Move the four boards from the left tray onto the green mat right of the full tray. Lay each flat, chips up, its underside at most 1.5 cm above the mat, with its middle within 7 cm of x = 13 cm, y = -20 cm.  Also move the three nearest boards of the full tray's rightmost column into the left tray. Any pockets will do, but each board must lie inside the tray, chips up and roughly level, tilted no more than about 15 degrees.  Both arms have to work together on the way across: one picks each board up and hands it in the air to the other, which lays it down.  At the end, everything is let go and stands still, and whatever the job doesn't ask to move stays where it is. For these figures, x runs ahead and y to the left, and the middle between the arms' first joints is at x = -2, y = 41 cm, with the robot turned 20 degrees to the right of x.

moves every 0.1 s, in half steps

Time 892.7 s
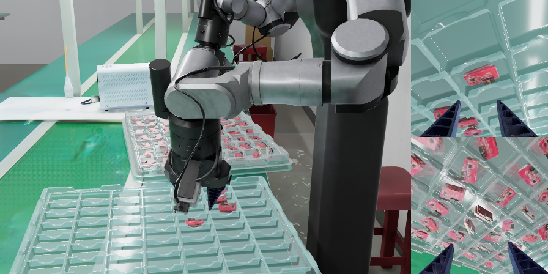C518 R499590585484597480579500439058e554533652 L500612475502595531404494526041e560534439

L511500526502552508500e476492501
L515500524504556508500e478492500
L516498522504558508500e476490503
L516498518504558508500e476490503
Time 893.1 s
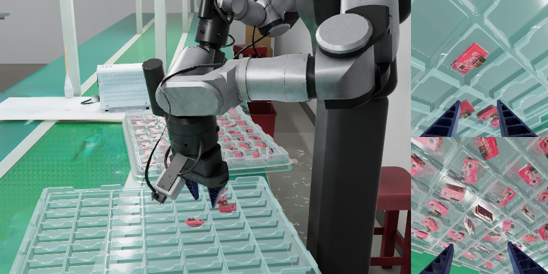C518 R499590585484597480579500439058e554533652 L504612480510595531424487563041e556532439

L516500518506558508500e476490503
L516500516506558508500e476488503
L518498512506556506500e476488503
L518498508508554506500e478488502
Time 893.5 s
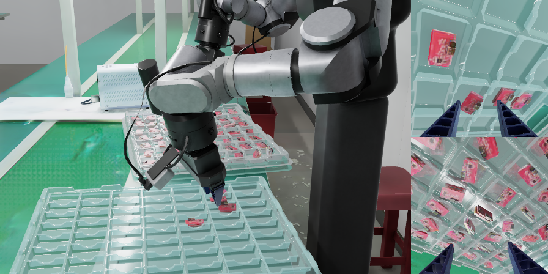C518 R499590585484597480579500439058e554533652 L508612484518594531458479588041e551530440

L516498504508550506500e480488500
L514498502506546504500e482488502
L512498502506542504500e482490502
L512498500506538504500e486490500
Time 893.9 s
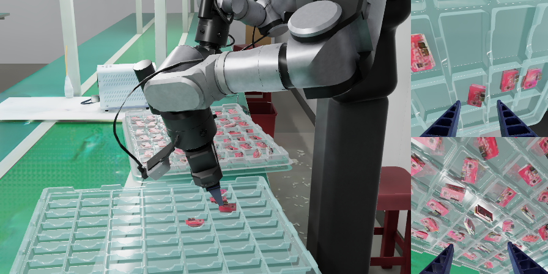C518 R499590585484597480579500439058e554533652 L511612484524593529490473596041e547528440

L512498498506532502500e490490500
L508498498504524502500e490492500
L504498498502518502500e494494500
L502498500502510502500e496496500
